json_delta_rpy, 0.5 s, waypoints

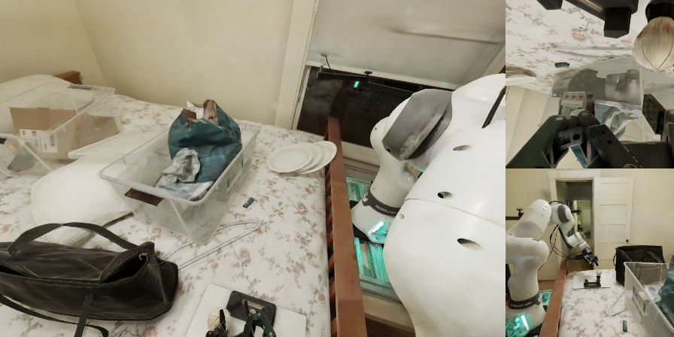R 379 433 167, 35 -77 -53, 84 51 -18, 52. Camera 341 569 692, 16 -75 -64, -96 -26 7

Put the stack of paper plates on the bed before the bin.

{"arm": {"position": {"x": -14.2, "y": -206.7, "z": 2.8}, "rotation": {"roll": -5.8, "pitch": 37.4, "yaw": 3.4}, "grip": 0.36}}
